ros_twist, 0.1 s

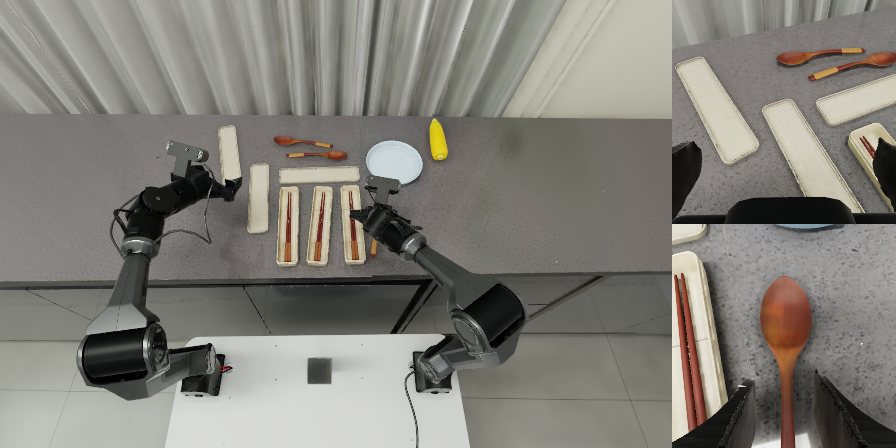R 338 -154 60, 57 -11 -81, -20 -98 0, 27. L 385 232 169, 78 -31 -54, -37 -93 1, 97. Camera -134 -23 826, 51 -2 -86, -1 -100 2

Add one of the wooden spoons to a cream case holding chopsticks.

right_twist: {linear: {x: 0.002, y: -0.004, z: 0.004}, angular: {x: 0.00, y: 0.00, z: 0.00}}
right_gripper: {position: 0.027}
left_twist: {linear: {x: 0.000, y: 0.000, z: 0.000}, angular: {x: 0.00, y: 0.00, z: 0.00}}
left_gripper: {position: 0.097}
